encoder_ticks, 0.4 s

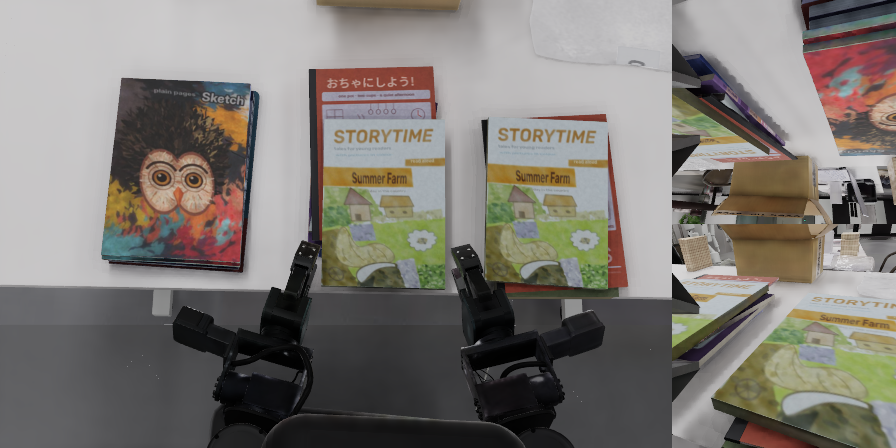R joints 17 -32 41 -109 -107 -28 -10, 339 -123 72, 82 28 -50, -47 -17 -86, 36. L joints 10 30 -59 -107 110 -50 3, 325 87 74, 88 -18 -44, 43 -8 90, 36. Camera 138 31 1152, 22 2 -98, 9 -100 0
2247,1683,2518,805,825,1732,1932,36,2163,2387,1375,828,3305,1478,2087,36

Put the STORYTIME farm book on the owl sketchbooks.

2210,1754,2497,810,864,1711,1859,37,2201,2328,1410,997,3371,1553,1748,37
